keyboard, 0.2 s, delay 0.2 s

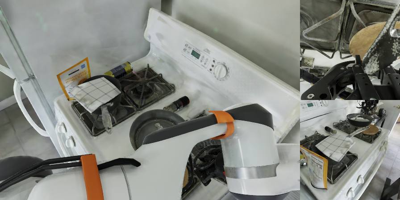R 144 651 325, -46 79 41, -66 1 -75, 25. Camera 791, 0 74 67, 100 0 0

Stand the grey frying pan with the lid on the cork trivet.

> d3 f4 s23 q1 x25
